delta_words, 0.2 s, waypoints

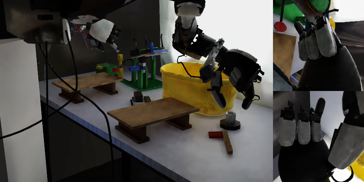R 264 301 830, -3 98 -21, -99 -1 11, 42, tips 33 108 76, 35 41 81, 22 77 10, 38 76 -3, 52 74 -17. L -117 265 1454, 15 95 26, 87 0 -49, 53, tips 31 -108 76, 32 -29 79, 21 -71 12, 36 -70 -1, 51 -70 -13. Camera 438, 0 30 95, 100 0 0

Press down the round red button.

R right 2 up 2 tipaway 0 open 7t500499500i500501500r500500500l500500500 L up 6 cw 1 open 7t500500500l500500500
